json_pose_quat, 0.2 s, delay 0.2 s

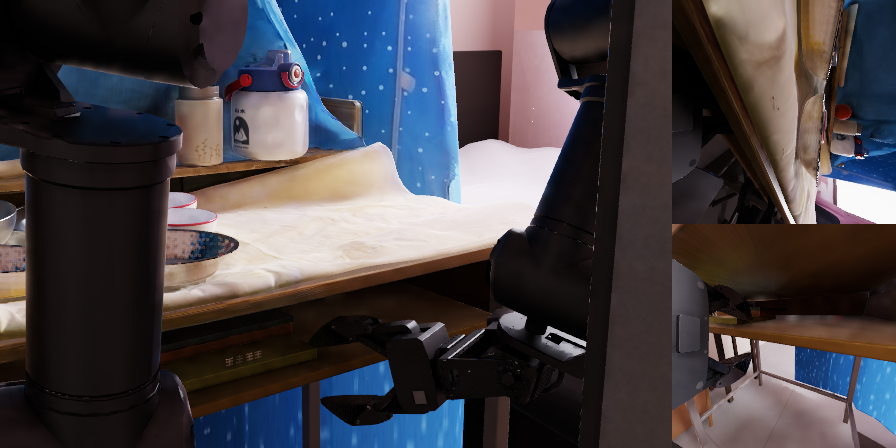R 245 -79 -24, 95 17 -27, -26 -7 -96, 62. L 294 141 10, 69 -65 -32, -67 -74 5, 0. Camera -376 570 363, 66 -72 -23, -74 -68 0
{"right": {"position": [0.245, -0.079, -0.024], "rotation": [0.459, -0.616, 0.506, -0.393], "gripper": 0.062}, "left": {"position": [0.294, 0.141, 0.010], "rotation": [0.227, 0.763, -0.279, 0.537], "gripper": 0.000}}

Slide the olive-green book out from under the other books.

{"right": {"position": [0.205, -0.088, -0.020], "rotation": [0.470, -0.616, 0.502, -0.384]}, "left": {"position": [0.248, 0.104, 0.015], "rotation": [0.240, 0.761, -0.285, 0.532]}}
